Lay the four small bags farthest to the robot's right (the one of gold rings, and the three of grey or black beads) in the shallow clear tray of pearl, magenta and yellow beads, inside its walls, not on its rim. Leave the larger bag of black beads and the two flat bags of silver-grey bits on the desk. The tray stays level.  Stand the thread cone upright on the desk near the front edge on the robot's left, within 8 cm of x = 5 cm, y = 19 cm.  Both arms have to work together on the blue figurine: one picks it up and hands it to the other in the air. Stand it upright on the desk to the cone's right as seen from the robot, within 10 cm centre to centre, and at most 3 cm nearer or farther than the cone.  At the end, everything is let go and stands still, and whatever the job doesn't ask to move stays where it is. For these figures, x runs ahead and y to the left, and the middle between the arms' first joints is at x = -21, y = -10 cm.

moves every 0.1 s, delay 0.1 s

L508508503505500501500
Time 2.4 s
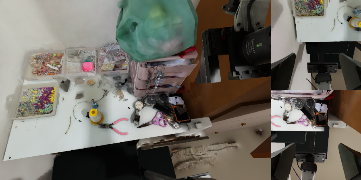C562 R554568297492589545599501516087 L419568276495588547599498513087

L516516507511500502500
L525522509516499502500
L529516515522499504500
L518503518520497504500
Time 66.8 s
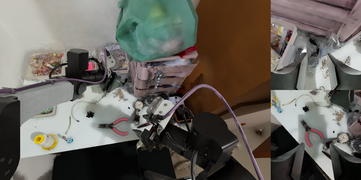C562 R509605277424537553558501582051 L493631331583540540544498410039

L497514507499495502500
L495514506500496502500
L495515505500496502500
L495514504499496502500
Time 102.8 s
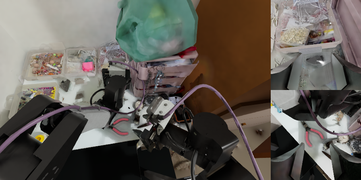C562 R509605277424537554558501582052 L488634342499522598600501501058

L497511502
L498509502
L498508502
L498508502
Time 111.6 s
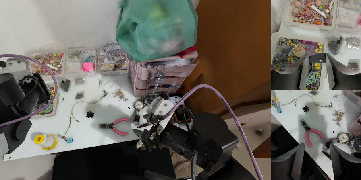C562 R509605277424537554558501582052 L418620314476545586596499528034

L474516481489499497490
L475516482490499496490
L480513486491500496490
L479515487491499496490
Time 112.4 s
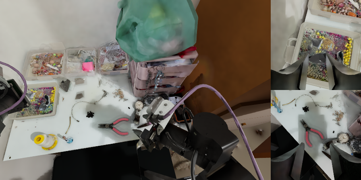C562 R509605277424537554558501582052 L400624306469554578593501536034

L502529496493502496490
L503529497494502496490
L502526497495502497490
L502523497496501497490
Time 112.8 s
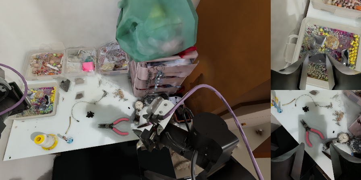C562 R509605277424537554558501582052 L399628305470557576593501536034

L503524496496501497490
L503526495496501496490
L503529493495501496490
L504528493495501496490
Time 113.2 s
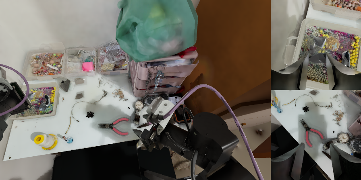C562 R509605277424537554558501582052 L399629306470556577593501535034

L504525493495501496516
L504522493496501497516
L504521493496501497514
L504522493495501496500
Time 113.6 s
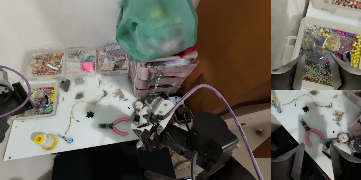C562 R509605277424537554558501582052 L399631306470556577593501535048

L504521493495501496500
L504521493495501496500
L504518493495501497500
L503511495497500498500
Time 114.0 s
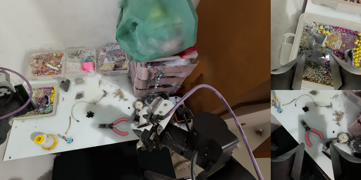C562 R509605277424537554558501582052 L399634305471559576594501535049

L502505498
L501502498
L501502499
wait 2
L501485499
L501468499
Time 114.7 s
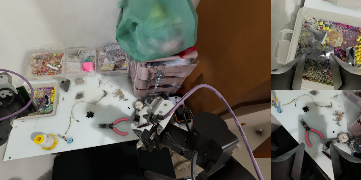C562 R509605277424537554558501582052 L399636304472560575594500535049

L501448497
L499428500
L500426498503500501500
L503437491
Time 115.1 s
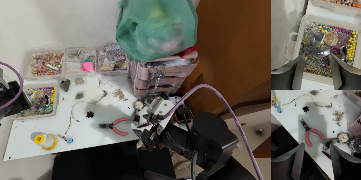C562 R509605277424537554558501582052 L399620305471558576594500535049

L504463488497500498500
L504481489497500498500
L503490493
L501489496
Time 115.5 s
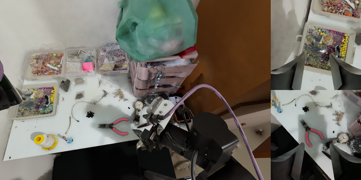C562 R509605277424537554558501582052 L400613302473561575594500535049

L500486499
L499485500
L499484502
L498485503503500501500
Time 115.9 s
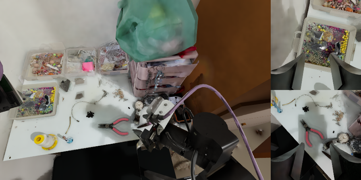C562 R509605277424537554558501582052 L401614301473562573594500535049

L499490502
L500497501
hold
hold
